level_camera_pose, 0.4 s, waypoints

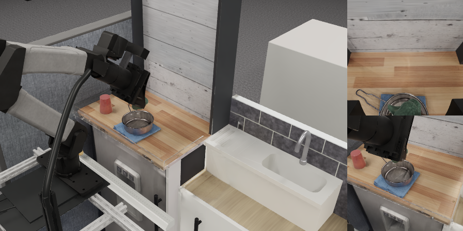R -100 633 1018, 54 64 55, 72 -1 -69, 39. Camera 730, 1 55 83, 100 -1 0
R475658504554564555572499431039

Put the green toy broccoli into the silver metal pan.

R472664502556566550567500425020
